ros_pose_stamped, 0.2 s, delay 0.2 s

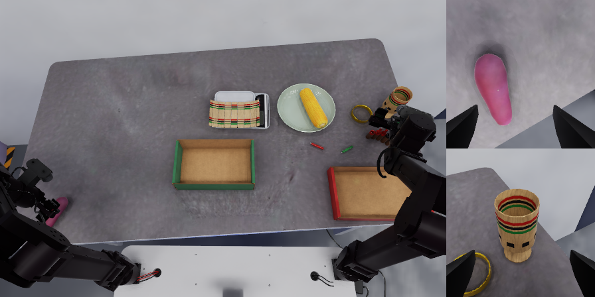R 426 -521 121, 81 -41 -42, -46 -89 0, 85. L 183 532 108, -1 0 -100, -58 -82 1, 63. Camera 0 -14 878, 41 4 -91, -2 -100 -5
right_pose: {position: {x: 0.4255, y: -0.5207, z: 0.1207}, orientation: {x: 0.820, y: -0.198, z: 0.522, w: 0.125}}
right_gripper: {position: 0.0846}
left_pose: {position: {x: 0.1833, y: 0.5318, z: 0.1076}, orientation: {x: 0.953, y: -0.304, z: -0.007, w: 0.001}}
left_gripper: {position: 0.0633}

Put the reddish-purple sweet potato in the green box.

right_pose: {position: {x: 0.4257, y: -0.5207, z: 0.1207}, orientation: {x: 0.820, y: -0.199, z: 0.522, w: 0.125}}
right_gripper: {position: 0.0866}
left_pose: {position: {x: 0.1818, y: 0.5498, z: 0.1045}, orientation: {x: 0.970, y: -0.243, z: 0.001, w: -0.005}}
left_gripper: {position: 0.0642}
